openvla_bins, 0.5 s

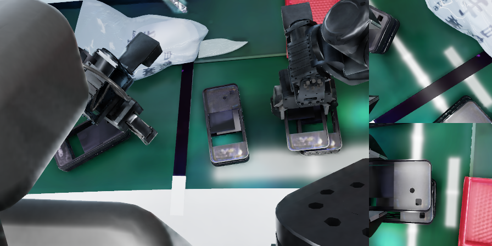R 222 -25 879, 21 37 91, 98 -11 -18, 73. L -102 8 931, 21 37 90, 76 51 -39, 93. Camera 879, -21 -37 -91

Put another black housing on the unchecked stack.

142 128 130 128 128 129 144 128 128 128 128 128 128 224
